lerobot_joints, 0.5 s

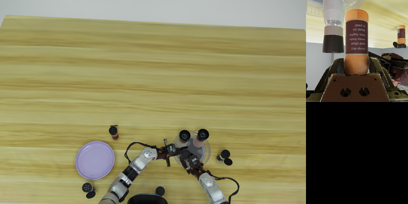R joints 11 -60 14 -23 48 15 10, 275 -155 165, 75 49 -45, -55 84 -1, 37. L joints -34 1 -34 25 -6 17 -39, 300 -138 153, 24 -91 -34, 97 26 -1, 0. Camera 21 -2 1218, 44 0 -90, 5 -100 2
{"right_j1.pos": 11.3, "right_j2.pos": -60.3, "right_j3.pos": 13.7, "right_j4.pos": -23.2, "right_j5.pos": 48.4, "right_j6.pos": 14.8, "right_j7.pos": 9.8, "right_grip.pos": 46, "left_j1.pos": -34.4, "left_j2.pos": 0.9, "left_j3.pos": -34.0, "left_j4.pos": 25.2, "left_j5.pos": -5.7, "left_j6.pos": 16.9, "left_j7.pos": -38.9, "left_grip.pos": 0}

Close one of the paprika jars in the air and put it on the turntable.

{"right_j1.pos": 11.6, "right_j2.pos": -60.1, "right_j3.pos": 13.7, "right_j4.pos": -22.8, "right_j5.pos": 48.4, "right_j6.pos": 14.2, "right_j7.pos": 10.6, "right_grip.pos": 0, "left_j1.pos": -42.7, "left_j2.pos": 1.7, "left_j3.pos": -29.7, "left_j4.pos": 24.0, "left_j5.pos": -8.6, "left_j6.pos": 24.7, "left_j7.pos": -42.3, "left_grip.pos": 0}
